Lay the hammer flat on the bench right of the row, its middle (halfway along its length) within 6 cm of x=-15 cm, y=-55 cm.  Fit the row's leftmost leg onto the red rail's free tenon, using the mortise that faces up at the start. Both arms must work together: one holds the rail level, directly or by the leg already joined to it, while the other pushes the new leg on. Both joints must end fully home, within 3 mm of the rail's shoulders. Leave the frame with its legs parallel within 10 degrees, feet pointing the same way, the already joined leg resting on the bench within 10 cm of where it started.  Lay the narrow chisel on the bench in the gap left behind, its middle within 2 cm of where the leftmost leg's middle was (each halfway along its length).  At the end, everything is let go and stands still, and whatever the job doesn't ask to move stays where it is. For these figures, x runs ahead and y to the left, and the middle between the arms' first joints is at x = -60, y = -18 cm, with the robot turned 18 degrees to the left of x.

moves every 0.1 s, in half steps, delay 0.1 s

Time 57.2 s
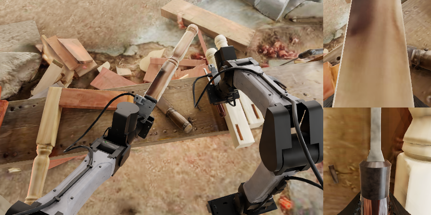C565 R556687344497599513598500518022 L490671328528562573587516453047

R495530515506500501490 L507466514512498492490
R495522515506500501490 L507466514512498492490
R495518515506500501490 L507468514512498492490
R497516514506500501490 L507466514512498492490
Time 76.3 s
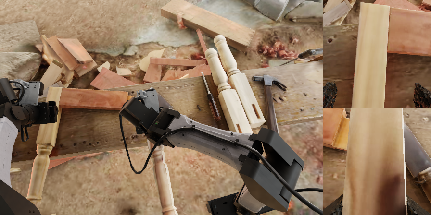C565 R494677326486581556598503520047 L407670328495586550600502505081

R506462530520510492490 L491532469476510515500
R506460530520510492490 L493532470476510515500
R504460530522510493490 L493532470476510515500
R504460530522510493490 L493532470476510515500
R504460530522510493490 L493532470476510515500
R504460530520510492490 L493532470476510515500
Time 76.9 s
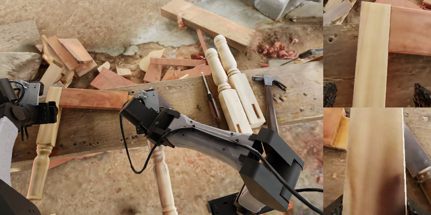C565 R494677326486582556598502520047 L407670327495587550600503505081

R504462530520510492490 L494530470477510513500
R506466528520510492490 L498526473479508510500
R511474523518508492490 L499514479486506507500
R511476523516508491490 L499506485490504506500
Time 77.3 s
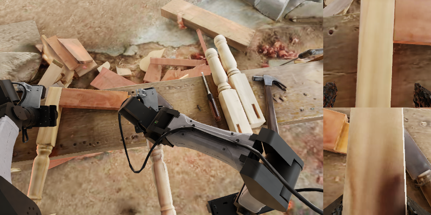C565 R493675327486580558598502520047 L405673325493589544600507503081

R509476523516508491490 L500504490492504506500
R509476523516508491490 L500504490493504505500
R510476521516508491490 L500504490493504505500
R509476523516508491490 L500504490493504505500
R509476523516508491490 L502504490493504505500
R509476523516508491490 L500504490493504505500
R509476523516508491490 L500504490493504505500
R509476523516508491490 L497532503493504505500
R510476521516508491490 L495554513493506505500
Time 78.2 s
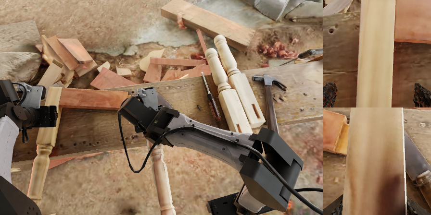C565 R493674328487580559598502519047 L405673325492590543600507503081

R511482517514506493490 L493556515493506505500
R512488511510506494490 L493552521497506505500
R510492508507504495490 L493540523501504506500
R510492508507504495490 L493536523502504509500
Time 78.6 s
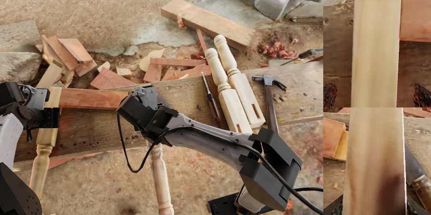C565 R493673329489578562598500518047 L404682326493591540600506503081

R508492508507504495490 L495536521501504506500
R508492508507504495490 L498530516501504506500
R508494508507504495490 L501528515499504506500
R508494508505504495490 L501524513499504506500
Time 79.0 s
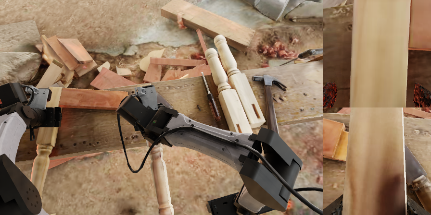C565 R493673329489578562598499518047 L403686329493591541600506503081

R508494508505504495490 L502524511499504506500
R508494508505504495490 L500522510499504506500
R508492508507504497490 L499522512501504506500
R508492508507504497490 L500518510499504506500
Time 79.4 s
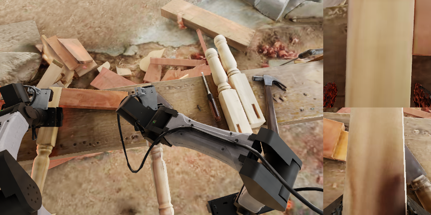C565 R494673329490578562598499517047 L403689330493591541600506502081

R506494508505502497490 L503512507499504506500
R505494505 L503508505499504506500
R505494505 L503504505499504506500
R505494505 L503504505499504506500
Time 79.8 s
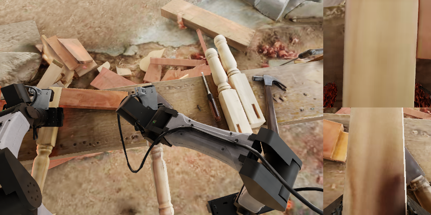C565 R494673329491578562599498517047 L403690331493591541600506502081

R505494505 L503506503499504506500
R505494505 L503506503499504506500
R505494505 L503506503499504506500
R503496505 L503506503499504506500
R502496502 L503506503499504506500
L504506501
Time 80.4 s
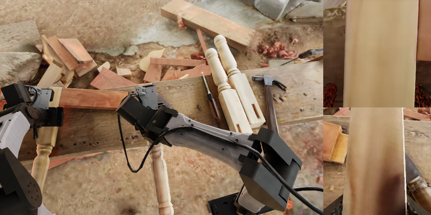C565 R494672330492577563599497516047 L403690331493591541600507502081

L502506500
L502506498
L502508498
L502508498
L502506498
L502506498
L502508498
L502508498
L502508498
L502508498
L502506498
L503508497
L503508497
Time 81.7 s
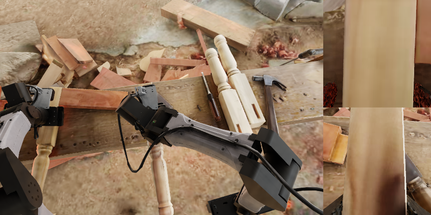C565 R494672330492577564599497516047 L403690332492591542600509501081

L503508497
L503508497
L503508495498502500460
L503508495498502500460
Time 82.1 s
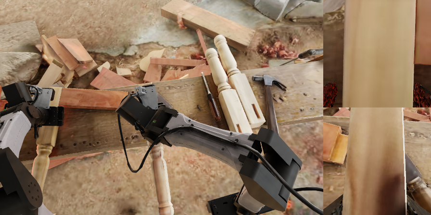C565 R494672330492577564599497516047 L403690332491591542600509501071

L503508495498502500460
L501508496498500502460
L501508496498500502460
L501506496498500502460
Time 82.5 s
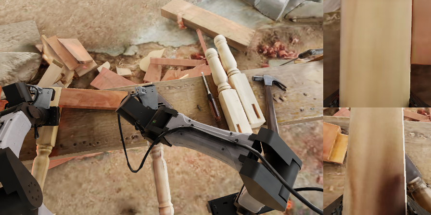C565 R494672330492577564599497516047 L403690332492591542600509501050

L498488502503502495490
L496468507507506489490
L493462505506506481490
L493458503508506473490
L492452500509506467490
L495446497512504464490
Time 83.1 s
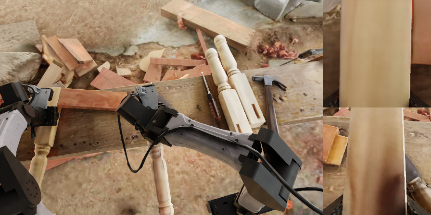C565 R494672330492577564599497516047 L402690331497591541600503499050

R489514514495506503490 L497458493510504463490
R478528524491510504490 L502468492508504465490
R478532524491510504490 L509470498509504471490
R481544518489510504490 L515480499507504479490
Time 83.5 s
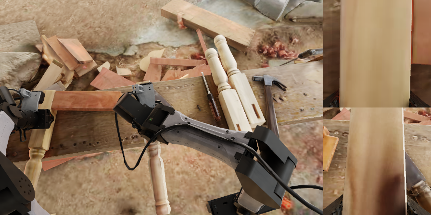C565 R491672332492577564599498516047 L398690329507591540600493499050

R489544514487510503490 L515488497504502484490
R484540515487510505490 L515494495501502488490
R485538513486510507490 L516502493500500490490
R490534506487508505490 L516504491498500489490
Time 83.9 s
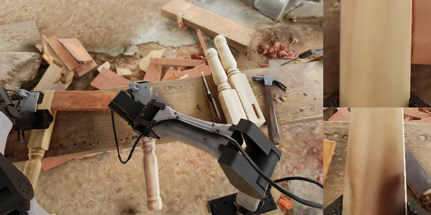C565 R489676335494578563599498512047 L398690329509591541600491499050

R494536501487506505490 L516504491498500489490
R493538496489504504490 L514502491498500489490
R491540496489504504490 L514502491498500489490
R488540497489504504490 L514502491498500489490
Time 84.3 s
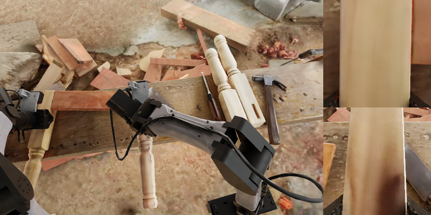C565 R488677336495579562599498510047 L398690329509591541600491499050

R486536497490502506490 L514502491498500489490
R488528497492502506490 L514502491498500489490
R491524496492502506490 L516504491498500489490
R491522496492502506490 L514502491500500490490
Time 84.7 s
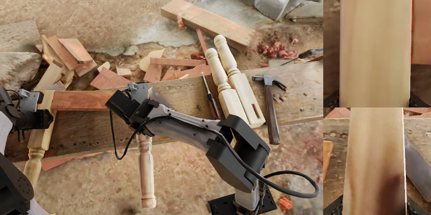C565 R487680336496579561600498509047 L398690329509591541600491499050

R491522496492502506490 L514502493500502490490
R491522496492502506490 L514502493500502490490
R491522496492502506490 L514502493500500490490
R491522496492502506490 L514502493500500490490
R491522496492500506490 L514502493500500490490
R491522496492500506490 L516504491500502490490
R491520496492500506490 L514502493500502490490
R492516498495500505490 L514502491500502490490
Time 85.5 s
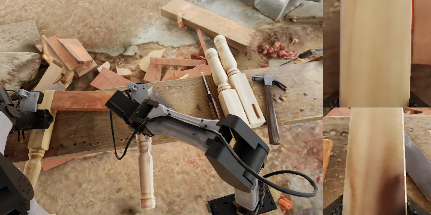C565 R487681336496580560600498509047 L398690329509591541600491499050

R492516498495502505490 L514502493500500490490
R494516499495502505490 L516502493500500490490
R494514499497502505490 L516504491498500489490
R494512499497500505490 L514504491500502490490
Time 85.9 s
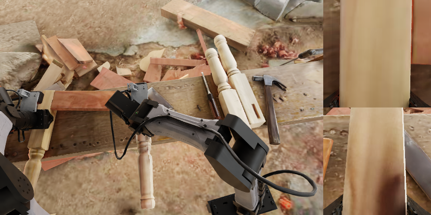C565 R487681336496580560600498509047 L398690329509591541600491499050

R492512498497500505490 L514504493500500490490
R494512499497500505490 L514502493500500490490
R494512499497500505490 L514502491500500490490
R494512499497500505490 L514502493500502490490
R494512499497500505490 L516504491498502489490
R494512499497500505490 L514502491500500490490
R494512499 L514502493500500490490
R498512500 L514502493500500490490
R502512498 L514504491500502490490
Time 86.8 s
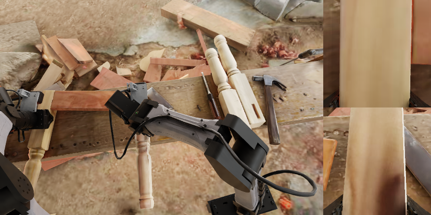C565 R486681336494580559600501509047 L398690329509591541600491499050

R504512499 L516502491500502490490
R504512499 L516502491500500490490
R504512499 L514502493500500490490
R496520499 L514504491498500489490
R488528497 L516502491500502490490
R484530498 L516502493500502490490
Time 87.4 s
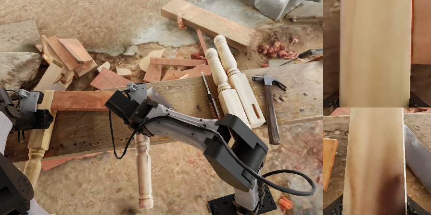C565 R485682336494581559600501509047 L398690329509591541600491499050

R486520499 L514502493500500490490
R483508502503502503490 L514504491500500490490
R479502503505502503490 L516502493500502490490
R475504503 L514504493500500490490
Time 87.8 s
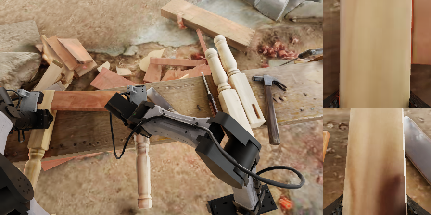C565 R485687336496582558600500508047 L398690329509591541600491499050

R475506501 L514502491500500490490
R479506501 L514502491500502490490
R483500502 L514504491498500489490
R487496503 L516504493500500490490
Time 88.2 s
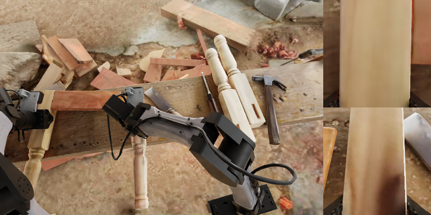C565 R482689336495582558600501508047 L398690329509591541600491499050

R491492504506500501490 L514502493500500490490
R493492503506500501490 L514504493500502490490
R493492503 L516504491500502490490
R496494501 L514502491500500490490
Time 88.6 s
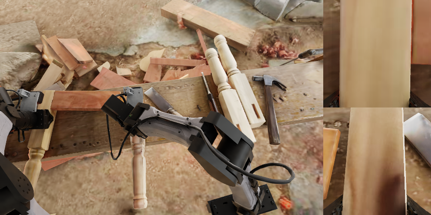C565 R482689336494581558600502508047 L398690329509591541600491499050

R496494499 L514502493500500490490
R498494500 L516504491498500489490
R498494500 L514504491498500489490
R498494500 L514502493500502490490
R498494500 L514502493500500490490
R498496500 L514502493500500490490
R498496500 L514502493500500490490
R500496502 L514504493500500490490
R502496502 L514502493500500490490
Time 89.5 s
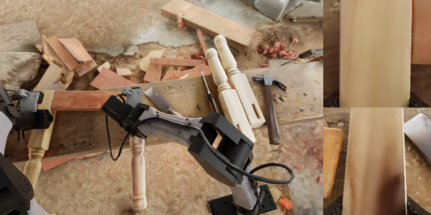C565 R481689336494581558600502508047 L398690329509591541600491499050

R502496502 L514502491500500490490
R502496502 L514504491498500489490
R502496502 L516504493500500490490
R502496502 L514502493500500490490
R502496502 L514502493500500490490
R502496502 L514504491498500489490
R502496502 L514502493500500490490
L514504491500500490490
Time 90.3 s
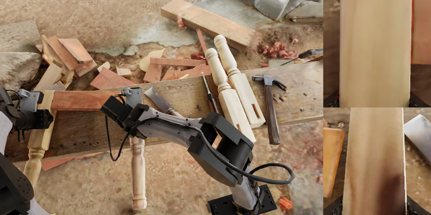C565 R481688336494580559600501508047 L398690329509591541600491499050

L514502493500500490490
L514502491500500490490
L514502493500500490490
R494498492500498500490 L516504493498500489490
R487498485500496500490 L514504493500500490490
R484500482 L514502491500500490490
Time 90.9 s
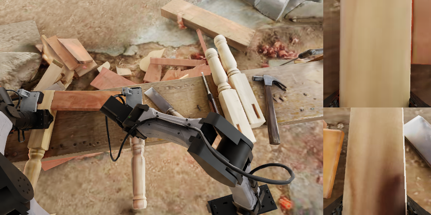C565 R481688336494580560600501508047 L398690329509591541600491499050

R484500482500494500490 L514502493500500490490
R490500490 L514504491498500489490
R495500495 L514504493500500490490
L514504493500500490490
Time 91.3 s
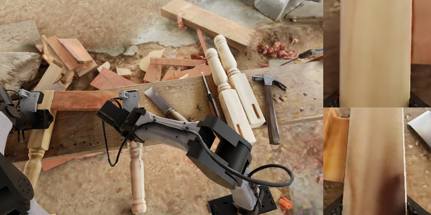C565 R478688333493580559599501511047 L398690329509591541600491499050

L514504493500500490490
L514504491498500489490
L514504491498500489490
L514502493500500490490
L513502495500500490490
L513502495500500490490
L514502493500500490490
L513502495500500490490
L513502495500500490490
L513502495500500490490
L513502495500500490490
L513502495500500490490
L513502495500500492490
L513502495500502492490
L513502495499502494490
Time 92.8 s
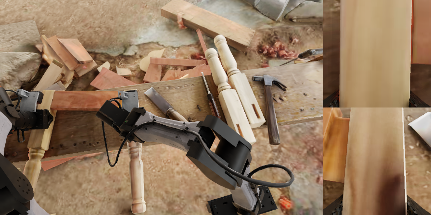C565 R478688333492580560599501511047 L398690329509591541600490499050

L513502495499500494490
L513502495499500494490
L512502494499500494490
L512502494499500494490
L512502494499500494490
L512502494499500494490
L512502494499500494490
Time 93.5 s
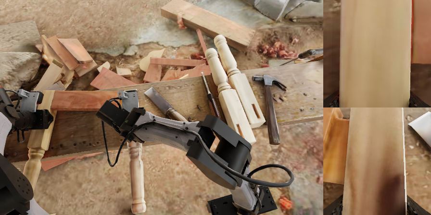C565 R478688333492580560599501511047 L398690329510591541599490498050

L512502494
L512502494
L512504494
L512504494
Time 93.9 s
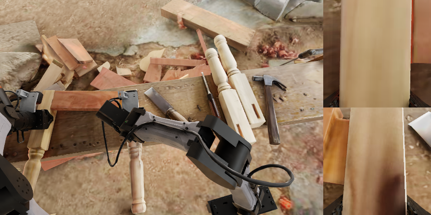C565 R478688333492580560599501511047 L398690329511590542599489498050

L512504494
R500498490 L512504494
R502496480 L512504494
R502496482 L512504494
R505496487 L510504494
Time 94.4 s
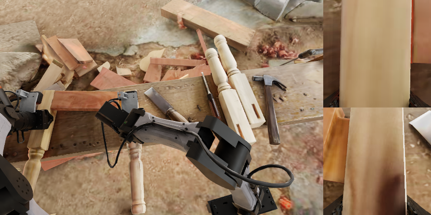C565 R478688332493580560599501511047 L398690329511590542599489498050

R502496492498504502490 L510504494
R499496496498506502490 L508504494
R495496495498510500490 L510504494
R491496496500512500490 L508504494
